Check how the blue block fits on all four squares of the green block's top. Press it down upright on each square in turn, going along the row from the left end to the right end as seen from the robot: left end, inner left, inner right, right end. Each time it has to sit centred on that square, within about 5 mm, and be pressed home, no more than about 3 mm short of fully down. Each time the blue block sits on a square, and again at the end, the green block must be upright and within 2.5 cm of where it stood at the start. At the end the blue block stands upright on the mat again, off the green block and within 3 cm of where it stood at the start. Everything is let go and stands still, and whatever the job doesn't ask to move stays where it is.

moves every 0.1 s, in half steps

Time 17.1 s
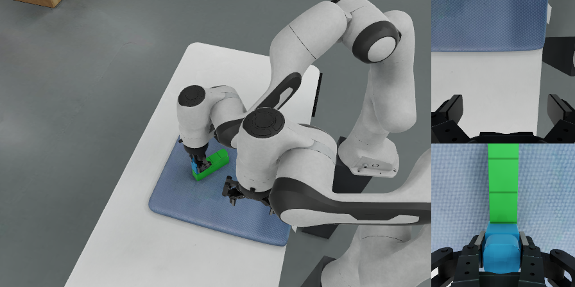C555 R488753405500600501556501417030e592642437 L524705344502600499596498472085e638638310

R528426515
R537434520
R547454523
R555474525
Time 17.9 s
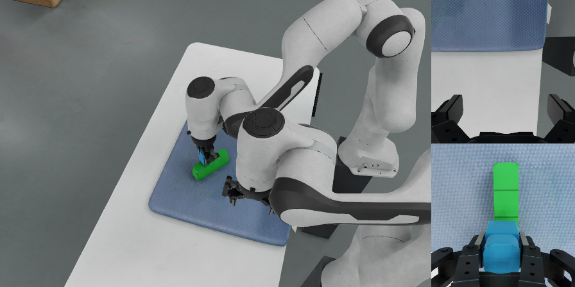C555 R494750410500600504555503417030e599638438 L524705344502600499596498472085e638638310

R514518499491496500490
R510518498491498500490
R505516498494498499490
R503518499494498499490
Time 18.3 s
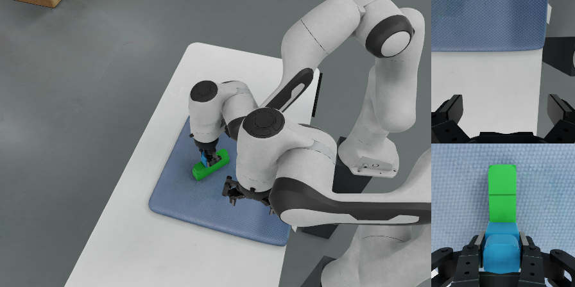C555 R495753410500600503555502417030e598639438 L524705344502600499596498472085e638638310

R501518498494498499490
R501518498494498499490
R500516500494498499490
R500516500
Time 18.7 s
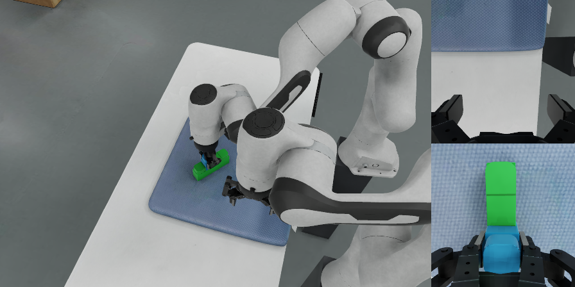C555 R495756409501600502555502417030e597639438 L524705344502600499596498472085e638638310

R502514501
R502514501
R502512501
R502512501
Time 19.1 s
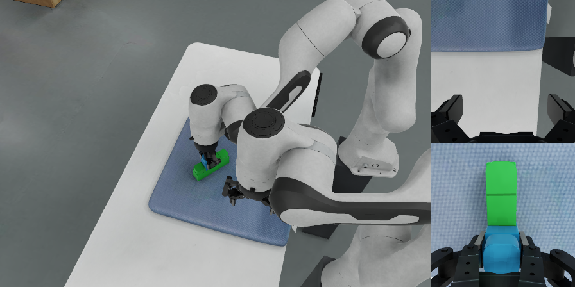C555 R495757409500600502555502417030e597639438 L524705344502600499596498472085e638638310

R502510501
R502510501
R502510501
R502510501
R502510501
R502496501
R504482502
R505464503
R507448504
R509432505
R513420505
R524422511
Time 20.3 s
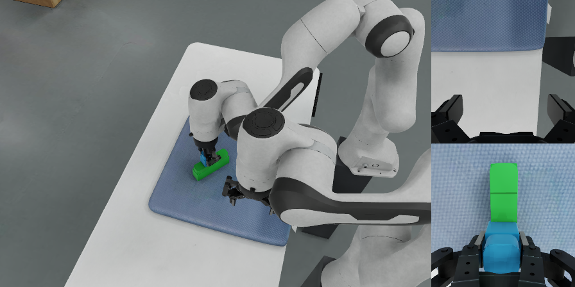C555 R495752410500600502555502417030e599638438 L524705344502600499596498472085e638638310

R533428515
R541450520
R550470525
R548494521
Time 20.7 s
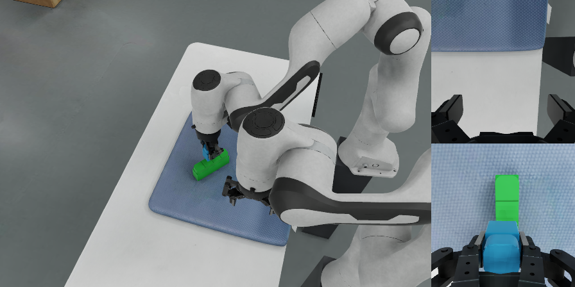C555 R497747413500600502555502417030e603636438 L524705344502600499596498472085e638638310

R540508515
R528518506496498500490
R518524501495498502490
R514514499495498502490
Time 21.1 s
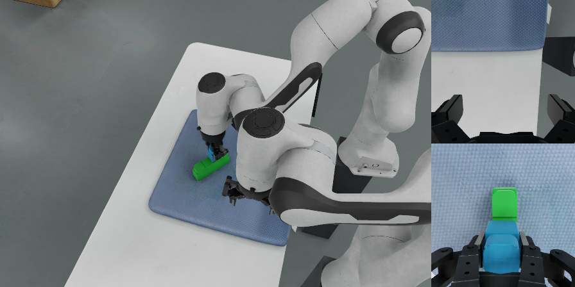C555 R501751414501600502556502417030e604636438 L524705344502600499596498472085e638638310

R510514498
R505514498
R503516499
R501516498
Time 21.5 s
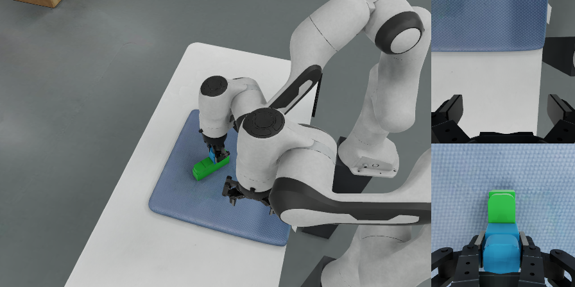C555 R502754414500600502556501417030e604636438 L524705344502600499596498472085e638638310

R500516500
R500514500
R500512500
R500512500
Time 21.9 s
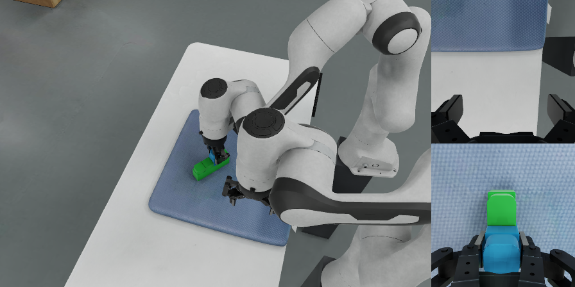C555 R502756414500600501556501417030e603636438 L524705344502600499596498472085e638638310

R500512500
R500510500
R500510500
R500510500
R500510500
R500510500
R500510500
R500510500
R502494501
R502480501
R503464504
R504446505
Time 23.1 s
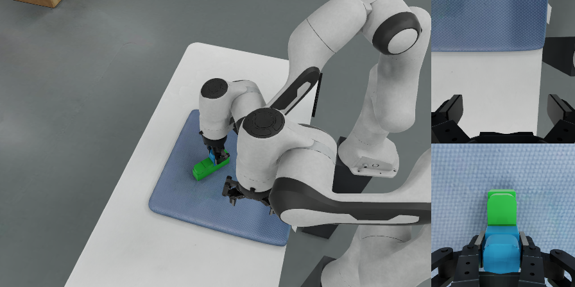C555 R501756414500600501556501417030e603636438 L524705344502600499596498472085e638638310

R508432506
R512420507
R523422512
R534430516
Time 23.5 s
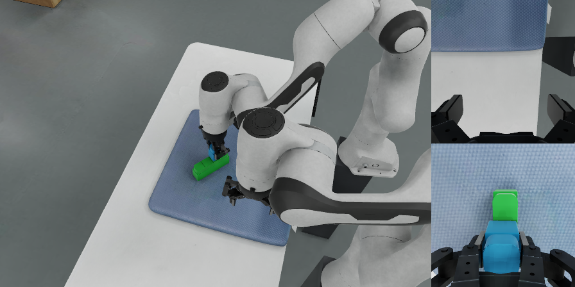C555 R501749415499600503555503417030e606635438 L524705344502600499596498472085e638638310

R543450521495498497490
R550470525495498497490
R548494521495498497490
R540510515495498497490
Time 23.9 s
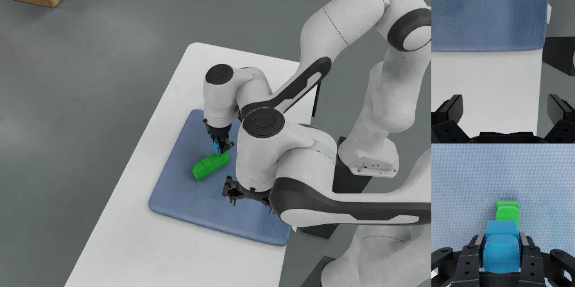C555 R505747418500600503556502417030e611633438 L524705344502600499596498472085e638638310

R528520506494498499490
R518526501493498501490
R512516499493500501490
R508516498493500501490
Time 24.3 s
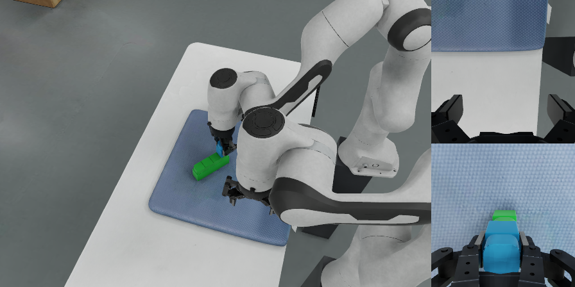C555 R508752419500600503556502417030e611633438 L524705344502600499596498472085e638638310

R504516497494500499490
R502518496
R501518498
R501516498
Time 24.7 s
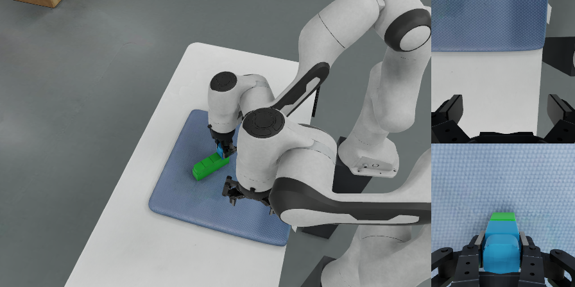C555 R508755419501600502556501417030e609634438 L524705344502600499596498472085e638638310

R501514498
R503514499
R502512501
R502510501
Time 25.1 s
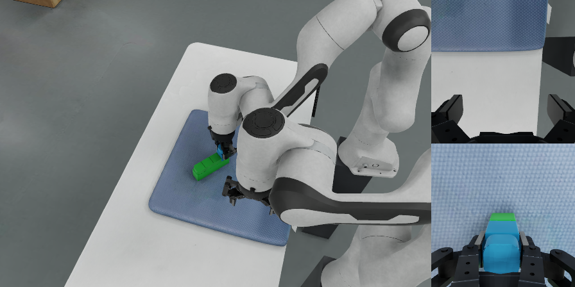C555 R508757419501600502556501417030e608634439 L524705344502600499596498472085e638638310

R502510501
R502508501
R502508501
R502508501
R502508501
R502508501
R502508501
R502494501
R504480500
R506462501
R508446502
R509422505
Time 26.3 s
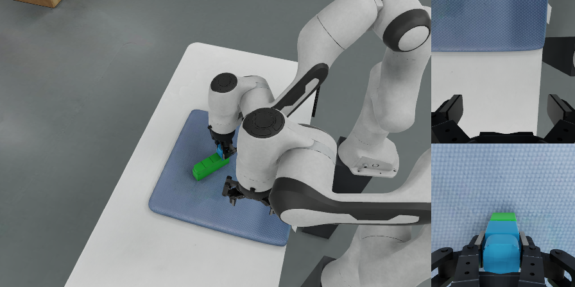C555 R508755419500600502555501417030e609634439 L524705344502600499596498472085e638638310

R511402506
R504406531496502500490
R497418557496504500490
R496440562496506500490
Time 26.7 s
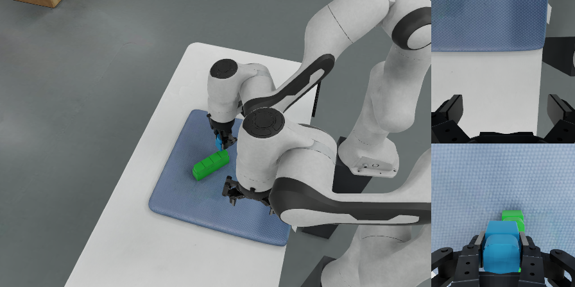C555 R507746424499600502554502416030e614632439 L524705344502600499596498472085e638638310

R491464572496506498490
R487478575495508497490
R484484576495508497490
R479488582495508497490
